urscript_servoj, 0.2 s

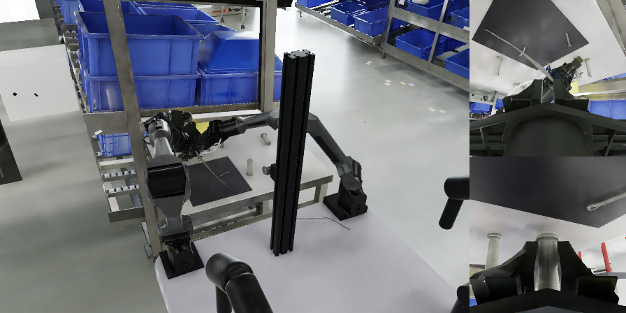R joints 54 131 -105 -29 30 47, 400 152 33, 58 37 -73, -49 87 5, 19. L joints -9 58 -49 -24 55 44, 237 192 167, 46 -44 -77, 69 73 -1, 15. Camera -811 448 870, 77 -31 -56, -38 -93 0
servoj([0.9350, 2.2883, -1.8403, -0.5147, 0.5174, 0.8131]) # right
rq_move(197) # right
servoj([-0.1545, 1.0072, -0.8592, -0.4274, 0.9579, 0.7637]) # left
rq_move(210) # left

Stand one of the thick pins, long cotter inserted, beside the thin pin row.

servoj([0.9329, 2.2620, -1.8262, -0.5355, 0.5970, 0.8180]) # right
rq_move(255) # right
servoj([-0.1567, 1.0064, -0.8624, -0.4247, 0.9568, 0.7590]) # left
rq_move(207) # left
